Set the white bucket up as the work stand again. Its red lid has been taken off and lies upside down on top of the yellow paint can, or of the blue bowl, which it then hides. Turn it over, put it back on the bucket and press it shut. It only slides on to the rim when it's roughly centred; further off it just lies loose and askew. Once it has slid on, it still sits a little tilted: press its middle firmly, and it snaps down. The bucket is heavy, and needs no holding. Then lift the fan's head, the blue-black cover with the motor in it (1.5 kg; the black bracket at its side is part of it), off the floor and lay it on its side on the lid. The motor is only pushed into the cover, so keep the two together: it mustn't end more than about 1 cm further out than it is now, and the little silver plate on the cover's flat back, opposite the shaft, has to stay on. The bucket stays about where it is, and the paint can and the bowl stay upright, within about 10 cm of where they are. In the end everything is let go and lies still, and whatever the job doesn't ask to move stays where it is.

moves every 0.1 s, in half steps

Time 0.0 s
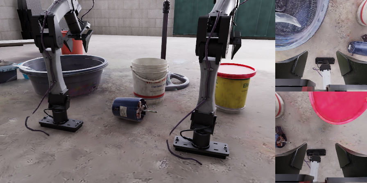C521 R593547479515588545596499470087 L421549530513589544596499473087

R504508499510508510500
R510516499520516520500
R516522496540528537494
R517514500560538548494
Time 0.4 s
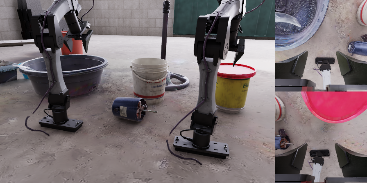C521 R596554476510588547591512459083 L421549530513589544596499473087

R514506506572542552493
R511500520580540553500
R512498528582538553494
R514496528585540553495
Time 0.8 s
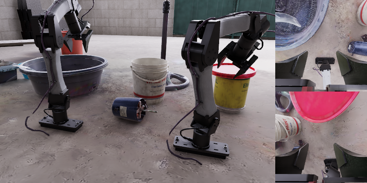C521 R600563473505572569566549444075 L421549530513589544596499473087

R517490528587540552493
R520482525587540549500
R523474522584538546495
R526470520581536543500
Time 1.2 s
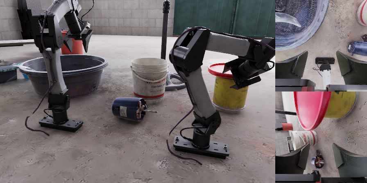C521 R604571473510547588530582452068 L421549530513589544596499473087

R527466515575534538495
R526462511570530535500
R526454508562524525500
R523450506552520518500
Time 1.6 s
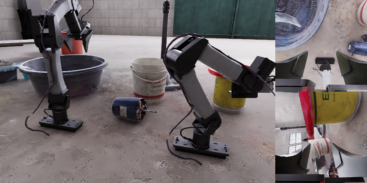C521 R608576474522526594500597474064 L421549530513589544596499473087

R517446503542514508500
R513448501534510503500
R508456500524506498500
R503464500516502496500
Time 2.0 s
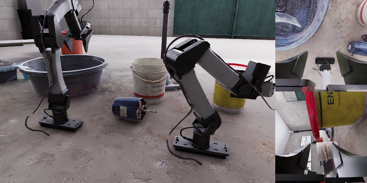C521 R609572475527514595493599488064 L421549530513589544596499473087

R501472499510500496500
R501480499507500496500
R500486497504500496500
R500488497
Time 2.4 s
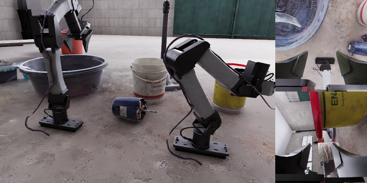C521 R610570475528511595494599490064 L421549530513589544596499473087

R499490499
R496492499
R496494499
R496496499
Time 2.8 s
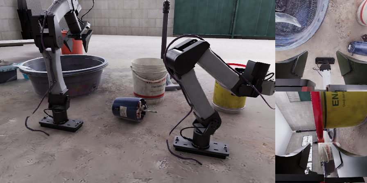C521 R610570475528510595495599491064 L421549530513589544596499473087

R497496500
hold
hold
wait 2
R509500517503500500500
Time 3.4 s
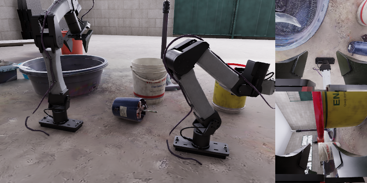C521 R610569475528509596496600491064 L421549530513589544596499473087

R517502534504500499500
R526504548506500500494
R531506556506504500494
R536496549504508496493
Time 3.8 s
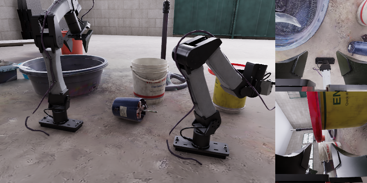C521 R610572481523509597494600493058 L421549530513589544596499473087

R536488544504510493500
R536482532504510493500
R534478528504510493500
R531480520503510494494
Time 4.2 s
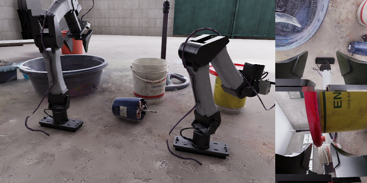C521 R612572485524508597494600493054 L421549530513589544596499473087

R527482515503508494494
R524484513501508496489
R523486511501508496489
R523486511501506496489
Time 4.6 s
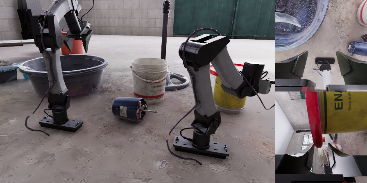C521 R612572485525507597495600494040 L421549530513589544596499473087

R523486511501506496491
R518488510500504497494
R511494506
R504498501
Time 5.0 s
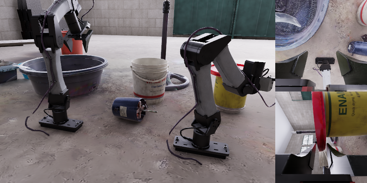C521 R615569487527506596497600495032 L421549530513589544596499473087

R501504501
R500504500
R500504500500500503494
R499504499500500503494
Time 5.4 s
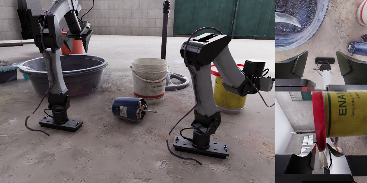C521 R615570487527506596497600494028 L421549530513589544596499473087

R499504499499500501489
R499502499500500500489
R499502499500500500489
R497502500500500500489
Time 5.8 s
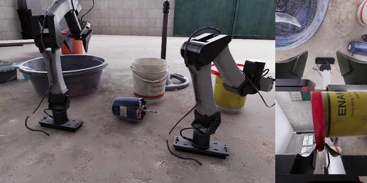C521 R615570487527506596497600494023 L421549530513589544596499473087

R497502500500500500494
R499502499500500500494
R499502499500500500494
R497502500500500500504
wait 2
R497494500
R499488499
R496468501
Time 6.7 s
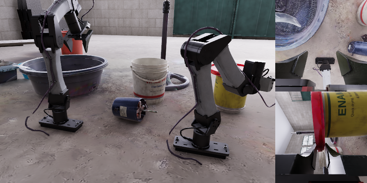C521 R615570487528507596497600494023 L421549530513589544596499473087

R493450501
R482426507497496486500
R472410512496492473500
R453402519491488452500
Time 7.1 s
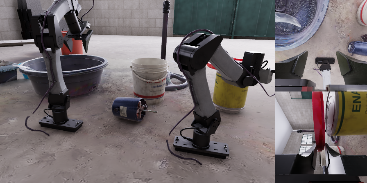C521 R612560488525506597503600493023 L421549530513589544596499473087

R441402523485484438500
R424410529481482417500
R417414530478482403500
R407426532479482384500
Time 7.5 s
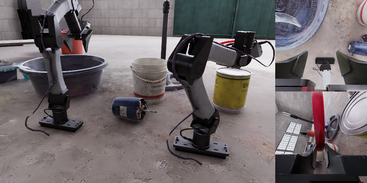C521 R598545495514504599542590491023 L421549530513589544596499473087

R405434533481482371500
R404450535485484359500
R404458535489484349500
R407472535499486342500
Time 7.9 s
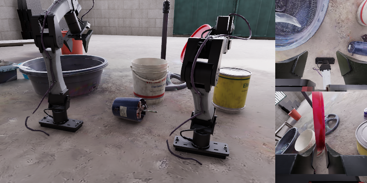C521 R575538503496506600589545500023 L421549530513589544596499473087

R414476536507488336500
R418478537519490333500
R424472543527490333500
R431480550534492337500
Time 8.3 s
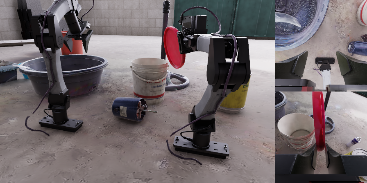C521 R553541508482511598593470521023 L421549530513589544596499473087

R432484554543490343500
R434490553549490354500
R431498550550488367500
R431502547550486384500
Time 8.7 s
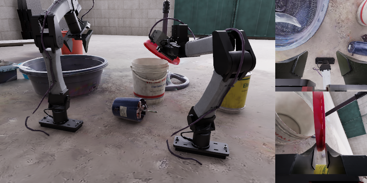C521 R538547516476511596548415522023 L421549530513589544596499473087

R431502541549486396500
R438500534545486418500
R442498527541486436500
R459488519534490457500
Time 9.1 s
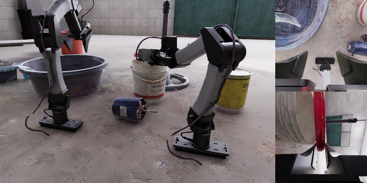C521 R528554521471510595508401513023 L421549530513589544596499473087

R470484513528492474500
R483474506521494487500
R492472503518496496500
R496468501516498498500
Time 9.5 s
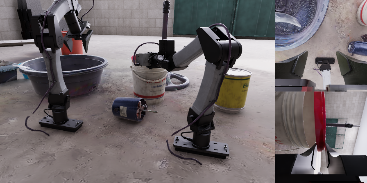C521 R526555523469508595500400509023 L421549530513589544596499473087

R496470501516498498500
R496474501514498500500
R496474501514498500500
R496478501513498501500
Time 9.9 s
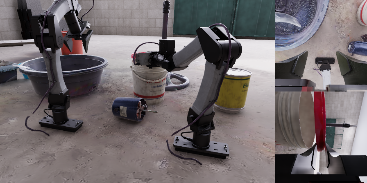C521 R526553523469505595499400505023 L421549530513589544596499473087

R497486500508498500500
R497492500
R497496500
hold
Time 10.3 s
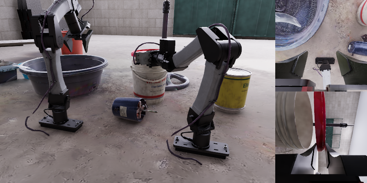C521 R526551523469502595499400502023 L421549530513589544596499473087

hold
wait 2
R493520496494500500500
R489538492493500499500
R490544493493500499500
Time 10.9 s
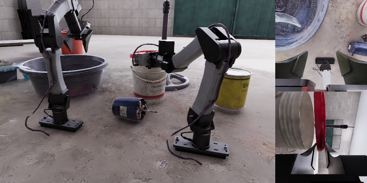C521 R523555522467504594498400503023 L421549530513589544596499473087

R500540497
R507522501
R510508501503504503500
R510504501
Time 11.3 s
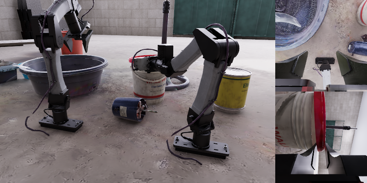C521 R523559522467505594497400505023 L421549530513589544596499473087

R509502503
R509500503500504503514
R509498503500504503509
R510498499499504501508
